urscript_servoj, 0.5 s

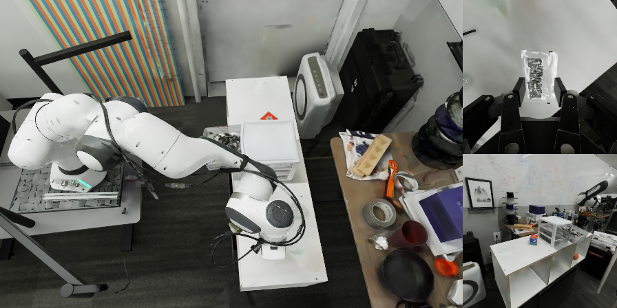R joints -16 51 -14 -70 12 121 18, 678 -329 358, -1 1 -100, -76 -65 0, 39. Camera 559 -516 1403, 2 45 -89, 100 -6 -1
servoj([-0.2845, 0.8963, -0.2500, -1.2262, 0.2114, 2.1044, 0.3075])
rq_move(136)

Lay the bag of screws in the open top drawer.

servoj([-0.2828, 0.8941, -0.2509, -1.2292, 0.2093, 2.1159, 0.3099])
rq_move(254)
